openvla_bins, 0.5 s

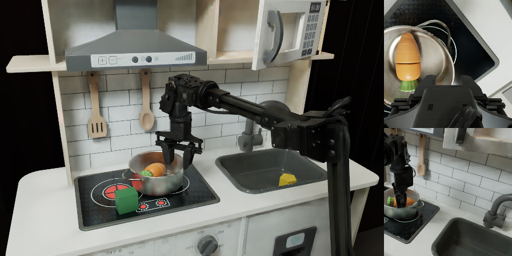R -28 65 662, -3 91 41, 93 17 -31, 28. Camera 391, 3 -92 -38

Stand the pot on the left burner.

130 129 129 123 129 128 137
